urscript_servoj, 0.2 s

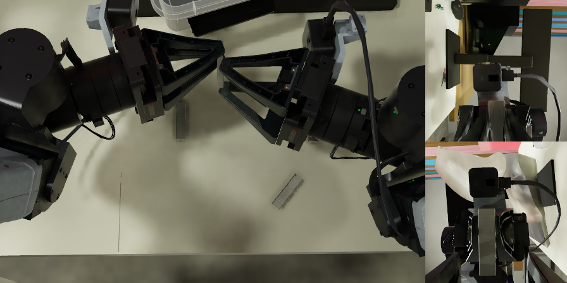R joints 18 76 13 62 -51 90, 244 -13 184, 35 94 -2, -3 -1 -100, 52. L joints -16 83 18 64 54 -90, 271 12 187, 35 -94 -2, 3 -1 100, 13. Camera 10 17 713, 30 -1 -95, 1 -100 2
servoj([0.3179, 1.3275, 0.2212, 1.0796, -0.8945, 1.5751]) # right
rq_move(120) # right
servoj([-0.2774, 1.4507, 0.3186, 1.1094, 0.9392, -1.5738]) # left
rq_move(221) # left

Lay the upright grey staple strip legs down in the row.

servoj([0.3298, 1.3166, 0.2335, 1.0658, -0.8822, 1.5752]) # right
rq_move(236) # left
